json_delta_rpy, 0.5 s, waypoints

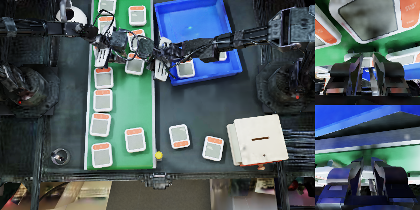R 79 33 61, 11 60 -79, -98 18 0, 11. L 101 124 77, -9 -58 -81, 98 -19 2, 15. Camera -304 11 989, 24 -1 -97, -2 -100 0

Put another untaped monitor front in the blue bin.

{"right": {"position": {"x": -0.7, "y": 0.6, "z": 0.5}, "rotation": {"roll": 0.1, "pitch": 0.0, "yaw": 0.1}, "grip": 0.17}, "left": {"position": {"x": -4.1, "y": 7.0, "z": -14.2}, "rotation": {"roll": 2.2, "pitch": 0.7, "yaw": 0.0}}}
